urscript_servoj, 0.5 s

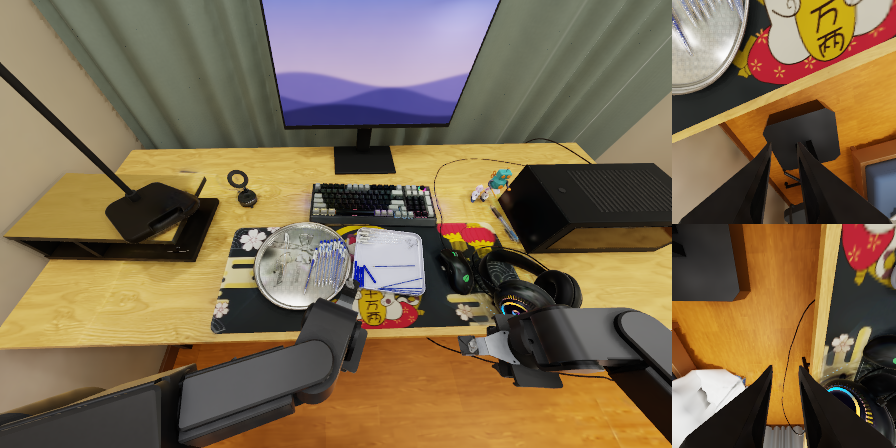R joints -111 46 116 -70 -96 70 77, 591 -317 87, 0 0 -100, 100 0 0, 29. L joints 105 -8 -101 81 115 51 -80, 594 -13 83, -1 0 -100, -33 -94 1, 29. Torso joints 200. Base. Camera 519 -21 594, 58 2 -81, 4 -100 0
servoj([-1.9408, 0.8015, 2.0268, -1.2177, -1.6689, 1.2132, 1.3519]) # right
rq_move(181) # right
servoj([1.8338, -0.1397, -1.7658, 1.4200, 2.0009, 0.8921, -1.3954]) # left
rq_move(182) # left
set_torso([0.200])
set_base([0.000, 0.000, 0.0000])

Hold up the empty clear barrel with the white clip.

rq_move(179) # right
rq_move(180) # left
set_base([0.021, 0.013, 0.0000])
